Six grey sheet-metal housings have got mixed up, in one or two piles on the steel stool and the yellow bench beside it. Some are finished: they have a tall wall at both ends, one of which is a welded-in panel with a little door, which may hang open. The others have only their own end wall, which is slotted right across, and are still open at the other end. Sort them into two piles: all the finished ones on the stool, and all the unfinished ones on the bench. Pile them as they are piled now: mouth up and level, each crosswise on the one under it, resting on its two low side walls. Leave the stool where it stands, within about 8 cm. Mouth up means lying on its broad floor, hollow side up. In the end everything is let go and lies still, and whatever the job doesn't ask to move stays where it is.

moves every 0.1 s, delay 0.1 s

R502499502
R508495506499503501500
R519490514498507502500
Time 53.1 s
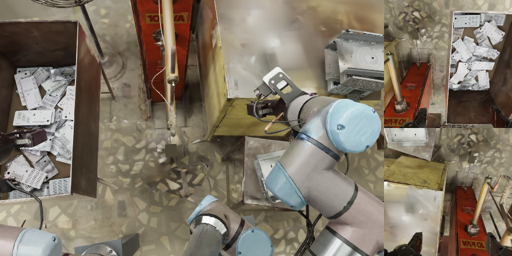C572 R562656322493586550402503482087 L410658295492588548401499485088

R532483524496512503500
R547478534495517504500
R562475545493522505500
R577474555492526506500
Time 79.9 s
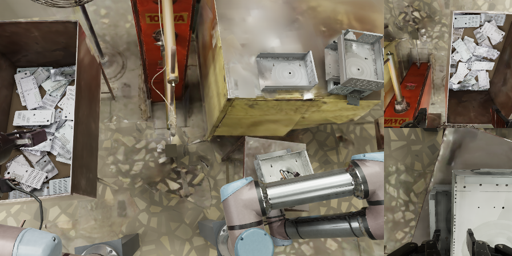C572 R642826275526596506479500598039 L410658295492588548401499485088

R501506500
R502505500
R502505499
R502504499
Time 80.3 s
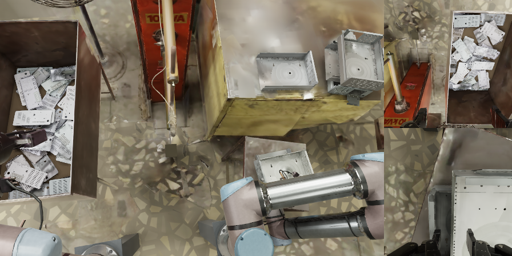C572 R643827275526596506479500598039 L410658295492588548401499485088

R501504499
R501504500
R501504500
R501504500
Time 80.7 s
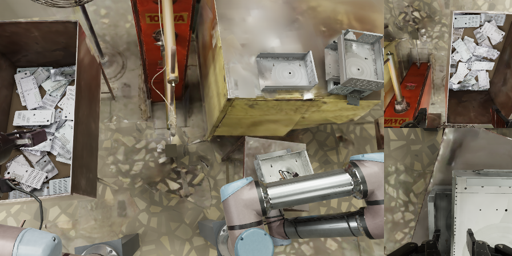C572 R643828275526596506479500598039 L410658295492588548401499485088

R501504500
R501504500
R501504500
R501503500
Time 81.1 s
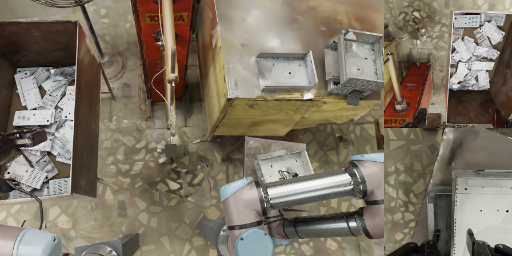C572 R642829275526596506479500598039 L410658295492588548401499485088

R502502500
R502501500
hold
hold
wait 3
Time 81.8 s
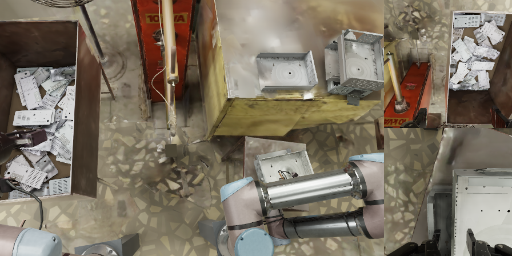C572 R643830275527596506479500598039 L410658295492588548401499485088

hold
R499500500500500500461
R499500500500500500461
R499500500500500500461
hold
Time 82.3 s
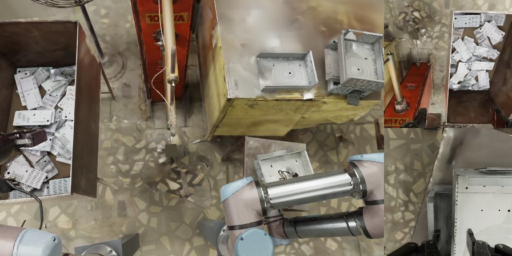C572 R643830275527596506479500598031 L410658295492588548401499485088

R499500500500500500469
R499500500500500500483
R499500500500500500495
R499500500500500500495
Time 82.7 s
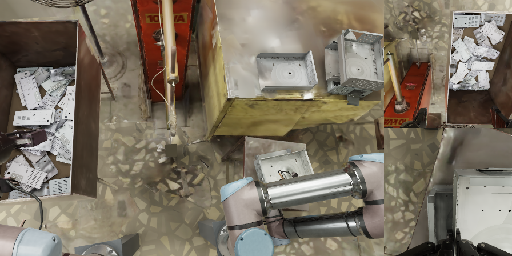C572 R643830275527596505479500598004 L410658295492588548401499485088

R500500500500500500495
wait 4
R500485500
R500470500
R501447501
R502429502
R505417507500501499495
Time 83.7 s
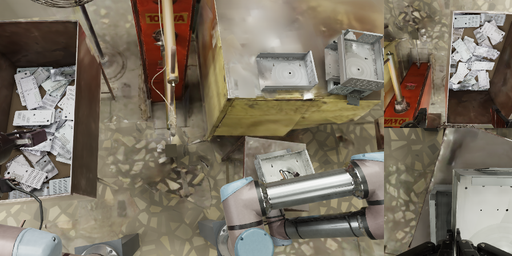C572 R643822275526596505479500598005 L410658295492588548401499485088

R507411512500502499495
R506430511
R509430517
R511430522500503500495
